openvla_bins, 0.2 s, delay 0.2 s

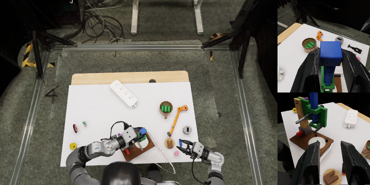R 200 251 952, -87 -29 39, 43 -83 34, 27. L 16 179 893, 81 -29 50, 50 80 -33, 26. Camera 1196, -1 -38 -92

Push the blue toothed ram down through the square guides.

128 128 128 128 128 128 88 128 129 131 128 128 128 0
